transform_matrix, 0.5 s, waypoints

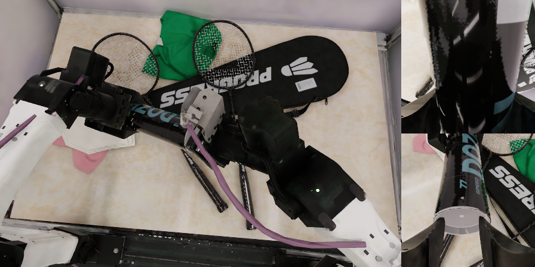R 272 27 279, 32 80 -51, 93 -37 -1, 41. L 340 188 161, 24 -17 -96, 94 -20 27, 62. Camera 149 3 776, 25 3 -97, 10 -99 -1
right matrix: 0.194 0.929 0.316 0.272 0.468 -0.371 0.802 0.027 0.862 -0.007 -0.506 0.279; gripper: 0.041
left matrix: 0.238 0.941 0.239 0.340 0.965 -0.202 -0.169 0.188 -0.111 0.271 -0.956 0.161; gripper: 0.062

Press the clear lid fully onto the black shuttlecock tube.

right matrix: 0.201 0.927 0.318 0.273 0.476 -0.376 0.795 0.030 0.856 -0.008 -0.517 0.275; gripper: 0.052
left matrix: 0.243 0.941 0.236 0.339 0.963 -0.204 -0.176 0.188 -0.118 0.270 -0.956 0.161; gripper: 0.020
